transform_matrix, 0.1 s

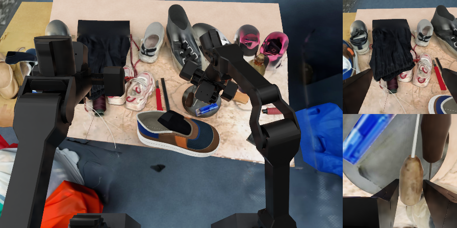R 473 -81 39, 21 13 -97, 39 90 21, 26. L 355 228 289, 77 0 -64, -2 -100 -2, 85. Camera -11 42 803, 45 -2 -89, 0 -100 2
right matrix: -0.897 0.391 0.206 0.473 0.421 0.897 0.135 -0.081 -0.132 0.208 -0.969 0.039; gripper: 0.026
left matrix: 0.643 -0.016 0.766 0.355 -0.023 -1.000 -0.001 0.228 0.766 -0.017 -0.643 0.289; gripper: 0.085

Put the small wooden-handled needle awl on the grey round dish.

right matrix: -0.897 0.391 0.208 0.473 0.422 0.897 0.133 -0.081 -0.134 0.207 -0.969 0.035; gripper: 0.021
left matrix: 0.643 -0.016 0.766 0.355 -0.023 -1.000 -0.001 0.228 0.765 -0.017 -0.643 0.289
